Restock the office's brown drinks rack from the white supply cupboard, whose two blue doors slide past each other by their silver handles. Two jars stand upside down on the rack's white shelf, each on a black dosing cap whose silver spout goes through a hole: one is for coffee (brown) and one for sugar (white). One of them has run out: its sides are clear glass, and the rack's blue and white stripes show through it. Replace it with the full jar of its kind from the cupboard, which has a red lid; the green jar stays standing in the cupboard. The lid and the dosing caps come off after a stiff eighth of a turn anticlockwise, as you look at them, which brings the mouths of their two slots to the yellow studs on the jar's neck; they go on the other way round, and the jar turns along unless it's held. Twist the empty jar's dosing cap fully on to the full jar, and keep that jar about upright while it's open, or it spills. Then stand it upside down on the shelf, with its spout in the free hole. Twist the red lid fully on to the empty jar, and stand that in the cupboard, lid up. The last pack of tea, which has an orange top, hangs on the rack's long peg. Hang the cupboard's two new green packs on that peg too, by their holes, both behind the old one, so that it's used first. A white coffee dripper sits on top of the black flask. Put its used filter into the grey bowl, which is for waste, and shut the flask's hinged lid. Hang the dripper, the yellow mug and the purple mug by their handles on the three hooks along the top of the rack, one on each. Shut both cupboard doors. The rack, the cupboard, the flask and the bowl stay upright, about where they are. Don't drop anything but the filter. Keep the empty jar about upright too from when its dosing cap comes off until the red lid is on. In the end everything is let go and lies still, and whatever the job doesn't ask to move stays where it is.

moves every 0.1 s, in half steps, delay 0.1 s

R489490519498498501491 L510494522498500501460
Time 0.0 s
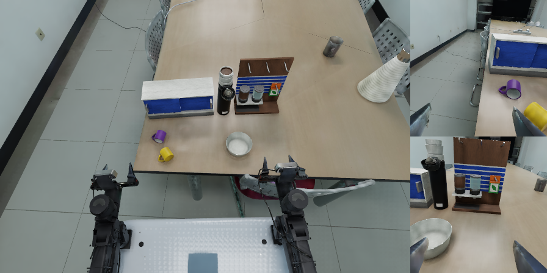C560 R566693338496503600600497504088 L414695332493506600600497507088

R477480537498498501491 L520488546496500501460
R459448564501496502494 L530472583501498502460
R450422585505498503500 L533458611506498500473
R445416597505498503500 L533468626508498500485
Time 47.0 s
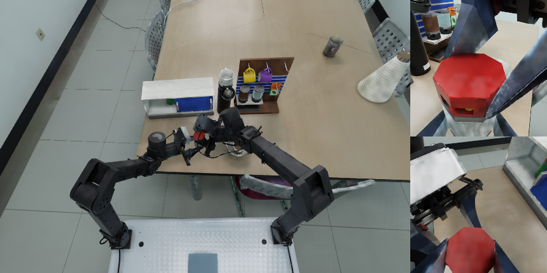C560 R489690359424557530535499594044 L493701359589522539540500408044

R500500500500500500490
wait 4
R500500500500494500490 L500498500500504500490
R500500500500490500490 L500500500500510500490
R498500494500478500490 L501500496500520500490
R497502490498470499490 L502502493501528502490
R497502488498464499490 L504502493501532502490
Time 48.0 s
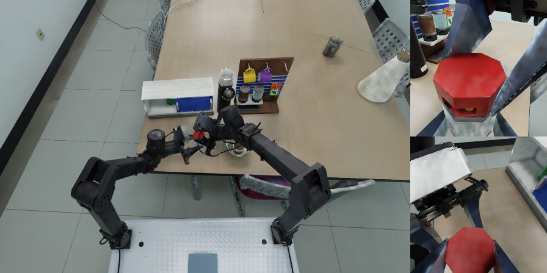C560 R489689360421558523527499596044 L492700360592521532532501405044

R498504486500464500490 L503502489499534502490
R500504484500464500490 L503502487498536501490
R500502485500464500490 L502502485500536500490
R500504485498470499490 L502502485500530500490
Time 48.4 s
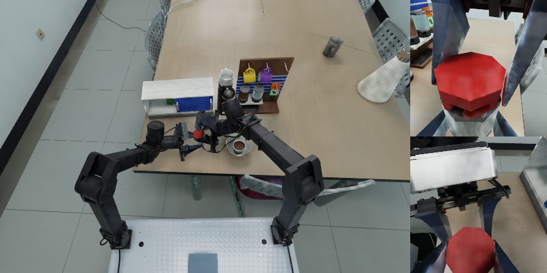C560 R489689361419558507508498600044 L492700360597522514514501401044

R500502485498476501490 L502502485498524501490
R501502487498486501490 L502502485498516499490
R501500489499492502490 L501500487498510499490
R500486492 L501500489498506499490
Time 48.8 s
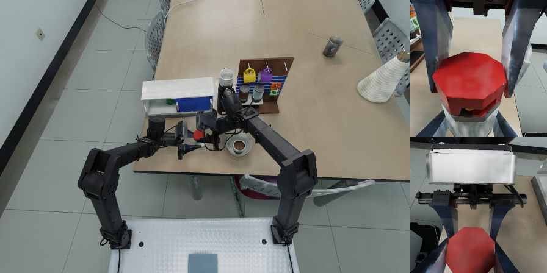C560 R489690360419558500499498600044 L492701359597522505505501400044

R500472492 L500500492
R500462492 L500500492
R500458492 L500502494
R500470494 L500502494
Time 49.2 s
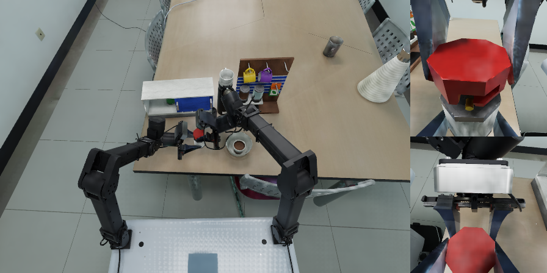C560 R489684360418558500498498600044 L492700358598522503503500400044

R502488491
R501496489
R500496492
R500496492
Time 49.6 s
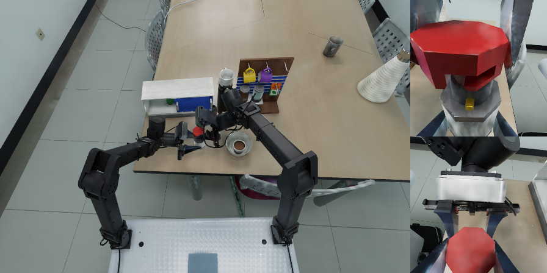C560 R489683360418558500498498600044 L493700358598521503503500400044

R500496492
R500496492
R500496494
R499496496
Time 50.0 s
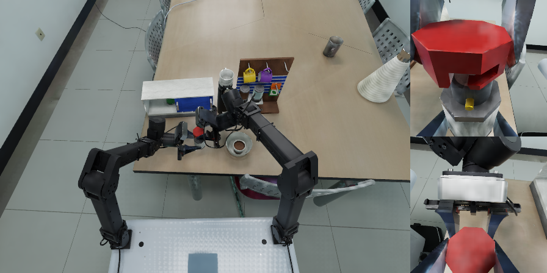C560 R489683359418558499498499600044 L493701358598522503503500400044

hold
hold
hold
R516500512 L482500501
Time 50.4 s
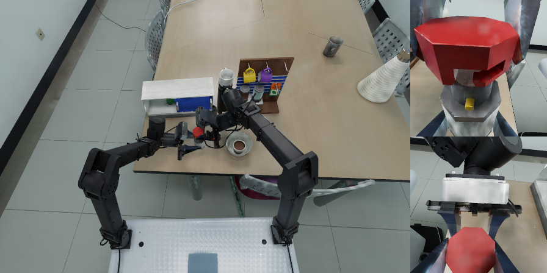C560 R489683359418557498497499600044 L492701358598522503503500400044

R533500524 L461502500
R536522544499506498490 L432508499500492500490
R532548558498512499490 L418508494501486498490
R498586565498524499490 L422518502501462498490
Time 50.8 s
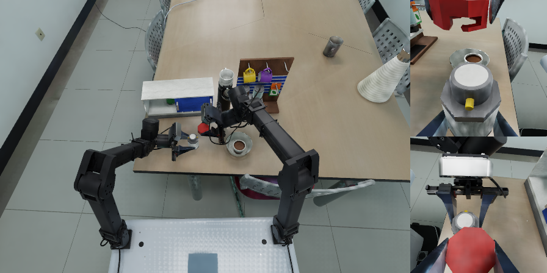C560 R495685366418557501501499600044 L482704358597523509510498400044

R468610566500532500490 L433524511503442497490
R451624573500540500490 L439524543505426497490
R450622579502542501490 L436522570505418495490
R457616575502542501490 L432520596505416495490
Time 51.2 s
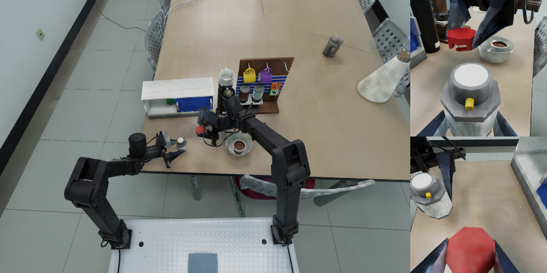C560 R488708376420557516520501598044 L470711362585524547548500412044

R462612570502538501490 L431524607503418495490
R477590547502526501490 L437528607503430497490
R491574527502514499490 L446532601505438497490
R500542515504508499490 L465538565505462497490
